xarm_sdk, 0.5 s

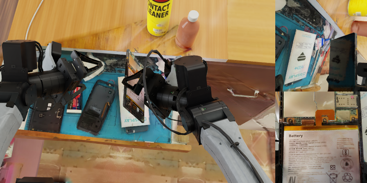R 286 -1 162, 28 76 -59, -22 -54 -81, 95. L 309 129 177, 46 -64 -62, 35 -51 79, 98. Camera 61 -23 823, 32 3 -95, 9 -100 0
right.set_servo_cartesian([285.9, -0.6, 161.6, -125.8, 0.9, -21.1])
right.set_gripper_position(820)
left.set_servo_cartesian([309.1, 128.7, 177.4, 128.0, -0.5, 35.5])
left.set_gripper_position(850)

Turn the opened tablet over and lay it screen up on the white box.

right.set_servo_cartesian([290.8, 8.6, 191.3, -107.4, 12.0, -21.7])
right.set_gripper_position(462)
left.set_servo_cartesian([321.9, 86.6, 185.7, 115.4, 7.8, 39.5])
